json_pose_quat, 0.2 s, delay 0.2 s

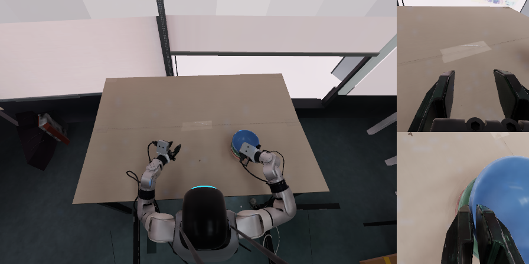R 317 -193 113, 49 48 -72, 83 -50 24, 4. L 368 118 117, 81 -51 -30, -47 -86 19, 40. Camera -31 33 975, 47 -3 -88, -4 -100 1
{"right": {"position": [0.317, -0.193, 0.113], "rotation": [0.079, -0.785, -0.495, -0.364], "gripper": 0.004}, "left": {"position": [0.368, 0.118, 0.117], "rotation": [0.222, 0.792, -0.144, 0.550], "gripper": 0.040}}

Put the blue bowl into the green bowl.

{"right": {"position": [0.314, -0.194, 0.098], "rotation": [0.081, -0.788, -0.495, -0.358], "gripper": 0.025}, "left": {"rotation": [0.222, 0.793, -0.144, 0.549], "gripper": 0.041}}
